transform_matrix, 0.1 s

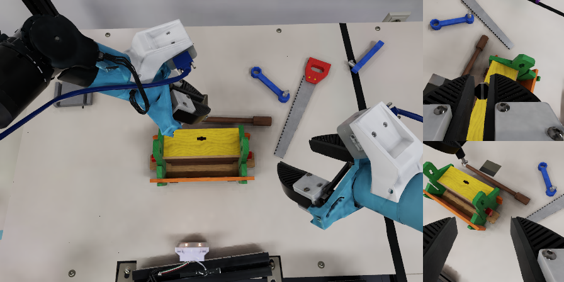R 226 -171 200, 52 49 -70, 57 -81 -14, 60. L 333 -19 167, 8 -67 -74, -92 -34 21, 16. Camera 105 -31 619, 34 -1 -94, -3 -100 0
right matrix: 0.636 0.572 0.518 0.226 0.327 -0.808 0.491 -0.171 0.699 -0.143 -0.700 0.200; gripper: 0.060
left matrix: 0.391 -0.917 0.077 0.333 -0.662 -0.338 -0.669 -0.019 0.639 0.210 -0.740 0.167; gripper: 0.016

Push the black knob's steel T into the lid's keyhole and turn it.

right matrix: 0.645 0.575 0.503 0.223 0.319 -0.801 0.507 -0.167 0.694 -0.166 -0.700 0.200
left matrix: 0.197 -0.980 0.024 0.319 -0.785 -0.172 -0.595 -0.023 0.587 0.098 -0.803 0.152; gripper: 0.000
